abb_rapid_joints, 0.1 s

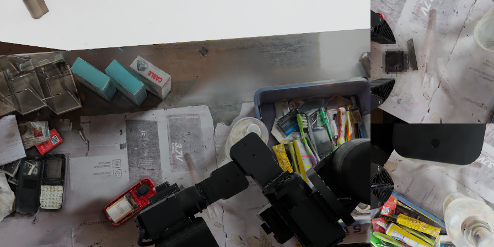R joints -67 -47 111 -133 -129 27 -74, 160 -111 111, 0 0 -100, 54 -84 0, 0. L joints 11 8 -52 -109 -105 75 -97, 177 62 34, 1 -2 -100, -91 -41 0, 57. Camera 170 44 916, 20 -2 -98, -8 -100 0
T_ROB_R: MoveAbsJ [-67.0,-47.5,110.7,-133.3,-128.7,26.7,-73.5], vmax, fine, tool0;
T_ROB_R: g_MoveTo 0.0;
T_ROB_L: MoveAbsJ [11.4,8.0,-51.8,-108.5,-105.2,75.4,-97.3], vmax, fine, tool0;
T_ROB_L: g_MoveTo 57.1;

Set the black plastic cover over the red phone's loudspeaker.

T_ROB_R: MoveAbsJ [-67.1,-47.5,110.8,-133.3,-128.7,26.7,-73.5], vmax, fine, tool0;
T_ROB_L: MoveAbsJ [11.9,5.9,-50.6,-106.7,-106.3,73.8,-96.7], vmax, fine, tool0;
T_ROB_L: g_MoveTo 58.3;
